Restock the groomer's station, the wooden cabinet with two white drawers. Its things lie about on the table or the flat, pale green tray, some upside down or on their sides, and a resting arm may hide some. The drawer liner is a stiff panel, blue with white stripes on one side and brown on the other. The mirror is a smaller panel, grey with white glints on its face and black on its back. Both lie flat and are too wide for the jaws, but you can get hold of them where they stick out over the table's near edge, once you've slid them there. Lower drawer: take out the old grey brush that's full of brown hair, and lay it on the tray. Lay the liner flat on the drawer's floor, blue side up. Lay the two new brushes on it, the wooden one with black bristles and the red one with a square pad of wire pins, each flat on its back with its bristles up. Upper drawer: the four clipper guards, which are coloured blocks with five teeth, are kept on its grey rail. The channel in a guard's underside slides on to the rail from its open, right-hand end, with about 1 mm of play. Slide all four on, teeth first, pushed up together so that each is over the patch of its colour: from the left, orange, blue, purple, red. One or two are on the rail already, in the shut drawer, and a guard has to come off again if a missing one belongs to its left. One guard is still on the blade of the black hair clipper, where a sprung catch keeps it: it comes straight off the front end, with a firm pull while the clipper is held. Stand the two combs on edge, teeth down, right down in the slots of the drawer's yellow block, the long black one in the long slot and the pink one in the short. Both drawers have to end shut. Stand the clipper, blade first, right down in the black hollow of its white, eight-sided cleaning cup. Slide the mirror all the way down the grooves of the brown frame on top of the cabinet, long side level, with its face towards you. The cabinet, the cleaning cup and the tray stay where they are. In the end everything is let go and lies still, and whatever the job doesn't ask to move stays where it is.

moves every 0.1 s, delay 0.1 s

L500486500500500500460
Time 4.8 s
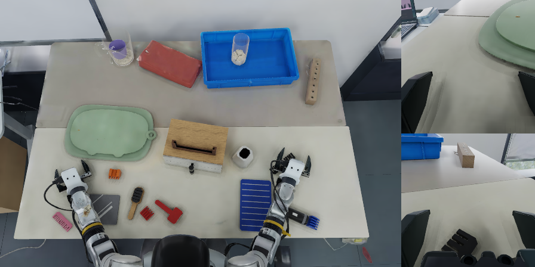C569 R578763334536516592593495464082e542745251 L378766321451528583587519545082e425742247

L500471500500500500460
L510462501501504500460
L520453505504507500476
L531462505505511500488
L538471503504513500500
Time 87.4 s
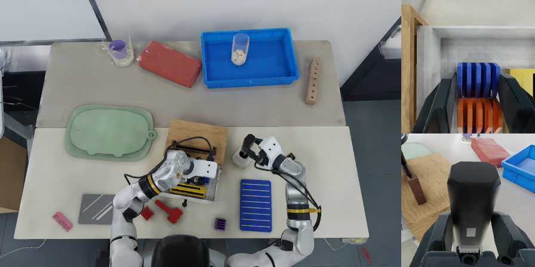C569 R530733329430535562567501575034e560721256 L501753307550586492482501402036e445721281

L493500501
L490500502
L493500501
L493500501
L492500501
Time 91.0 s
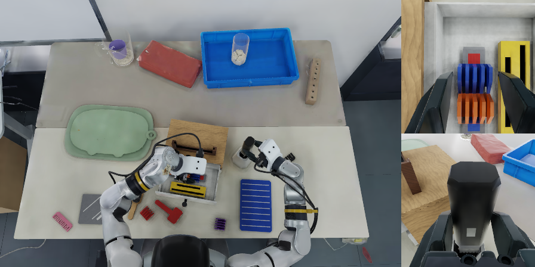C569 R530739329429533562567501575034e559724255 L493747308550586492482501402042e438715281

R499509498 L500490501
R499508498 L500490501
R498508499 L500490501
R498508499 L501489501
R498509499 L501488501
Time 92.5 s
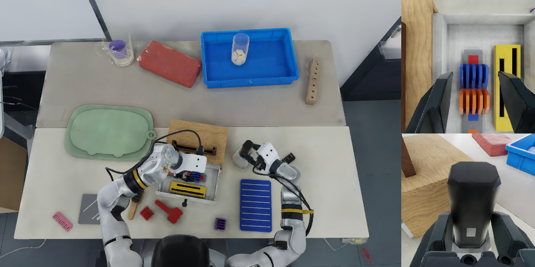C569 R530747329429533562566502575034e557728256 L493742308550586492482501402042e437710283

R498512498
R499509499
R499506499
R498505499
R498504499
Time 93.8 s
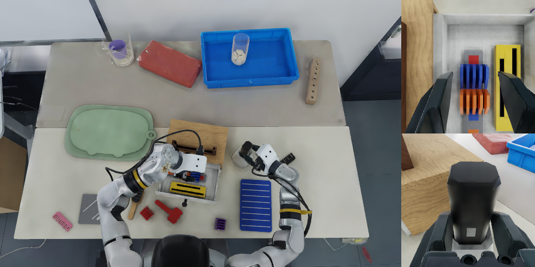C569 R530749329429533562566501575034e556729256 L493742308550586492482501402042e436709282

R502502497499500500514 L481490488506515501510
R510498490499500500512 L477487481508521501506
R516487487 L478489478508523501500
R520483479503498500500 L479492476508523501500
R518481474505496499500 L480493476508523500500e477488486
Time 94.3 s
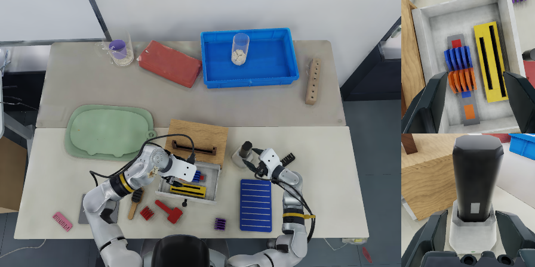C569 R534752324430537560566503575046e558728252 L484737303546588489461509408052e429706279

R508487468505493497500 L484496477508521500500e480488486
R497491466506491495500 L486500476505520500500
R491494470506490494500 L491502478503517499500
R487496472505490492500 L489504479503516499500
R484499473504491490500 L488504479504516499500
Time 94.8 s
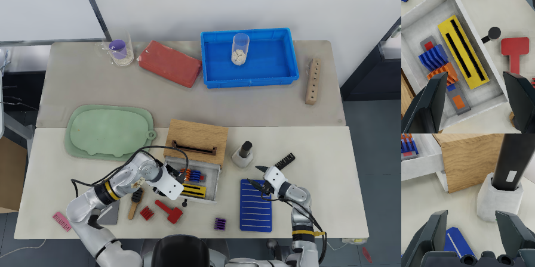C569 R535753308426542552557500582046e563724240 L477736294542590486437518424052e420703273

R484501476503492490500 L489503481504515499500e488493488
R483501475502491488500 L487505481505517499500e488492486
R483502473500490486500 L485509477504519499500
R488499481500493489500 L490508481502515499500
R489498481499493489500 L488508484503516500500
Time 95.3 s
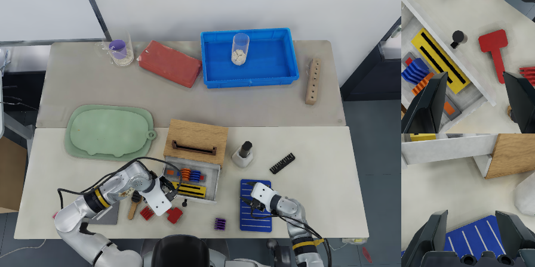C569 R528757294428556540545493589046e566717233 L471737286539590483421524443052e415701267

R490499477498492487500 L484510485505518500500
R487500470495490483500 L478513485505521501500
R485499470495489484500 L478512487506522501500
R481498471495489485500 L479511491506522501500e497496494
R477499471495489486500 L479511493506521502500e498495495
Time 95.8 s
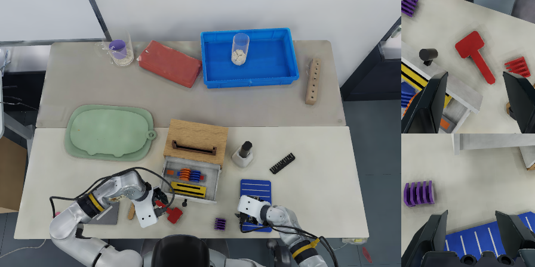C569 R523759281437574525531495595046e567706231 L464741280534592480409527470052e412701263

R482499480497492490500 L485510493502515502500
R480502480495493492500 L487510494501513502500
R476504478494494493500 L487510496502513503500
R475507472491494492500e500513521 L487510496502513503500
R485511473489498496500 L487512496502516504500
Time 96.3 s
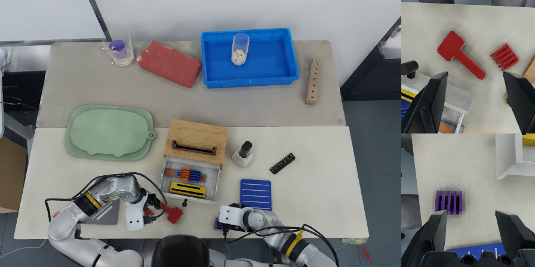C569 R513757274447583515515491598046e566699238 L458744278526594480403526494052e412700263

R499514476489500496500 L486513497502519505500e504499506
R505508488494501498500 L487515497503521506500e506499509
R502502496 L487516497503521506500
L489517496502521506500
R500499503 L491516498502521506500
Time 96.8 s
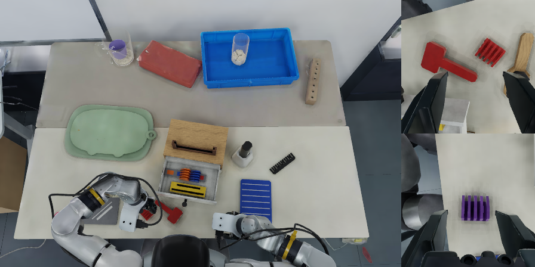C569 R511760267449586507514501599046e567703240 L453748278514597481405518524052e414700266

L492516499502521507500
L493516499502521507500e510501512
L493515499502520507500e509499511
L493515498502517507500
L495514497500514506500
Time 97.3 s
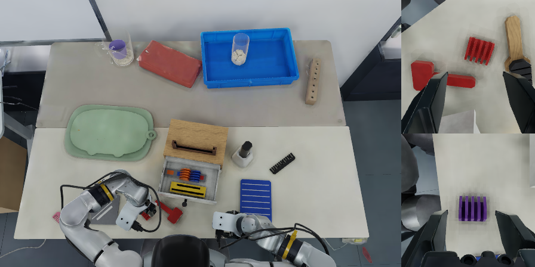C569 R511760268449586507514500599046e567703240 L451752279501599485415509552052e417701270

L497512498501513505500
L497512498500513505500
L497512499501513505500e508502507
Re499494503 L497509498500510504500e506498506
Re499494503 L497506497500505503500
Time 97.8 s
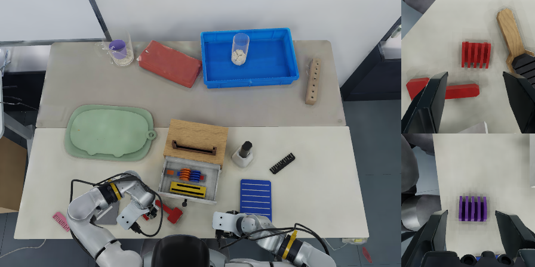C569 R511760268449586508514500599046e567703240 L450757279491599489428501569052e420703273

L498505495
R499501498 L499503496
L499503497
L499503497
L499502498
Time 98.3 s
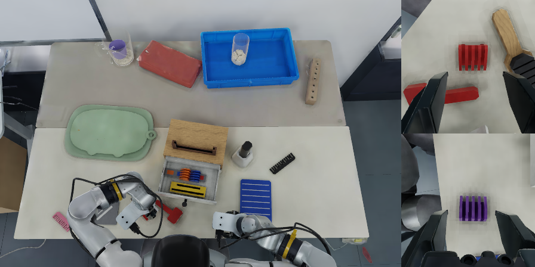C569 R511760268449586507514500599046e567701240 L450758279489599490430500571052e421702274

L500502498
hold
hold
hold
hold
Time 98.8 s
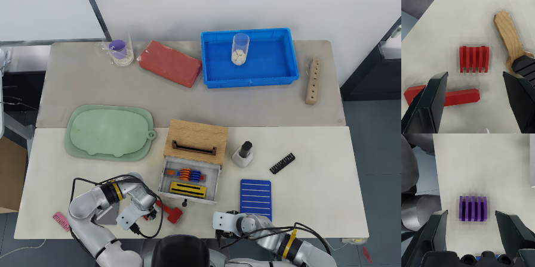C569 R511760268449586507514500599046e567702240 L450758278489599489430500571052e421703274

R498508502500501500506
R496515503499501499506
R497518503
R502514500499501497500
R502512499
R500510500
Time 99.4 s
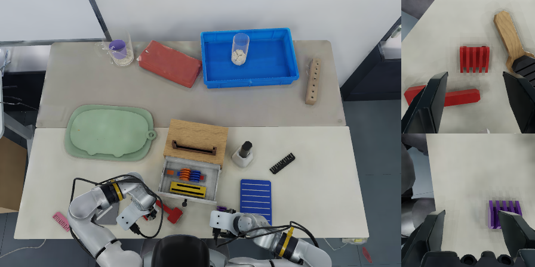C569 R509764269449586507516501599051e567710242 L450758278489599489430500571052e421703274

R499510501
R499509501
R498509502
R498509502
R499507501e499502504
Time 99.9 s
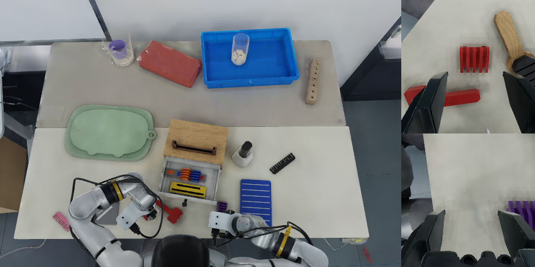C569 R508768269449586507516502599051e566714242 L450758278489599489430500571052e421703274

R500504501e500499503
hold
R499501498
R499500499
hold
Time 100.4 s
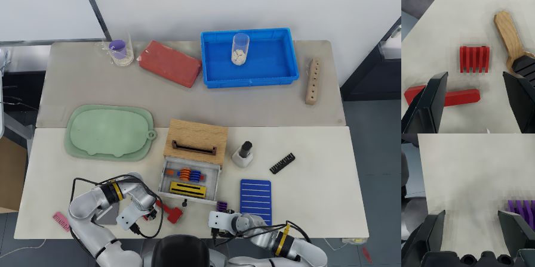C569 R509770269450586508516500599051e566714243 L450758278489599489430500571052e421703274

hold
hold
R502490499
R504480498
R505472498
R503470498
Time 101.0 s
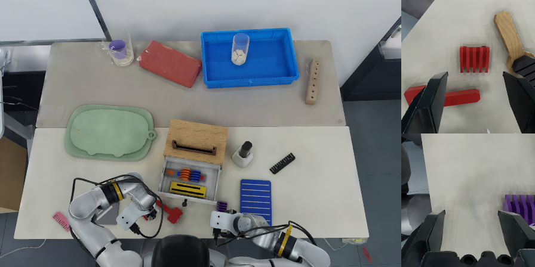C569 R511766269451587508516500599051e566710243 L450758278489599489430500571052e421703274

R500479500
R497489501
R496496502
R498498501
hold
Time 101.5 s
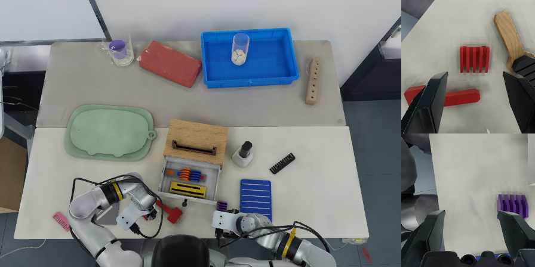C569 R511760268450586508516500599051e567702241 L450758278489599489430500571052e421703274

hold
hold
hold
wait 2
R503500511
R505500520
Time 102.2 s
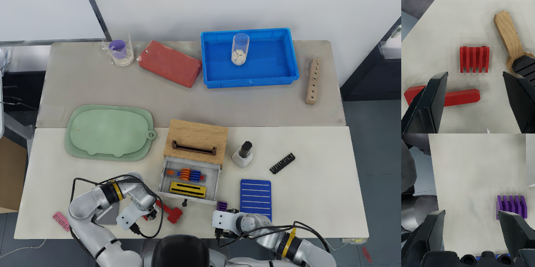C569 R511760269450586508516500599052e567702241 L450758278489599489430500571052e421703274

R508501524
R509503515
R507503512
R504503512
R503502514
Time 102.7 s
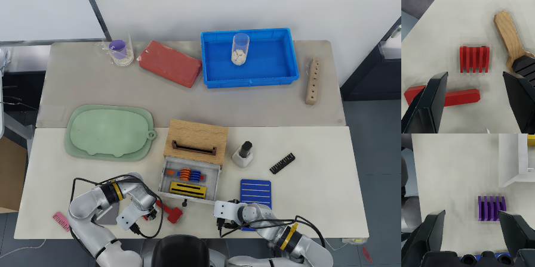C569 R512759276448585507516501599052e566707244 L450758278489599489430500571052e421703274

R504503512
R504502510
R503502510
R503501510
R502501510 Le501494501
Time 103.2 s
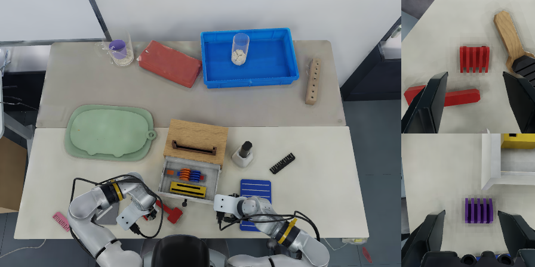C569 R512760280448585507516501599052e566710247 L450758278489599489430500571052e421703274

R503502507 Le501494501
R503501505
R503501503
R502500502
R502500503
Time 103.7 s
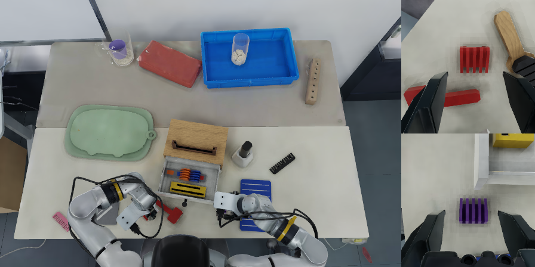C569 R512760282449586507516502599052e565711248 L450758278489599489430500571052e421702274

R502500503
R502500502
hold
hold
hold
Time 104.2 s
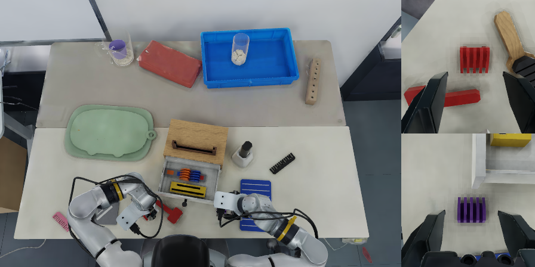C569 R512760282449586507516501599052e565711248 L450758278489599489430500571052e421701274

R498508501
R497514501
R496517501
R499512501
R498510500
